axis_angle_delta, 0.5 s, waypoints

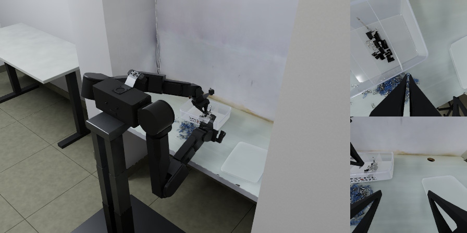R 443 -231 120, 93 0 -36, 0 -100 1, 99. L 552 -74 120, 27 -28 -92, -32 -93 19, 6. Camera -818 -1002 1214, 63 53 -56, 65 -76 0

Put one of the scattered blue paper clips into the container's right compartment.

right gripper: 9.9
left position: 4.7 -3.5 -1.5; rotation: -0.55 0.02 0.84 12.5; gripper: 0.4
